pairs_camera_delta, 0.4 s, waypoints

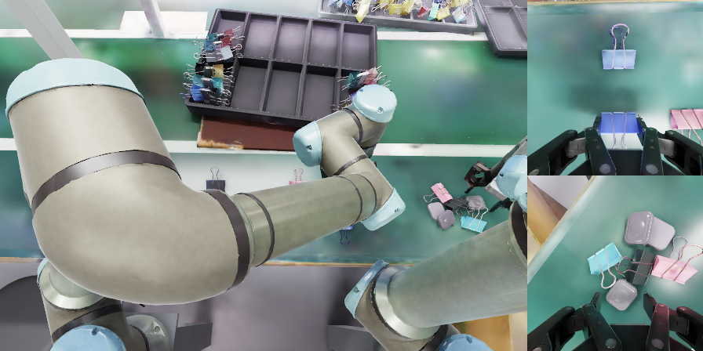R 578 61 789, 8 50 86, -64 -64 43, 65. L 212 20 811, 2 50 87, -100 -3 4, 52. Camera 777, 0 -43 -90

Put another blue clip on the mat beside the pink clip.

R: position x=+0 y=+3 z=+5 rotation rx=+0.0 ry=-0.1 rz=-0.1 grip=+1 | L: position x=+0 y=+3 z=+6 grip=-40
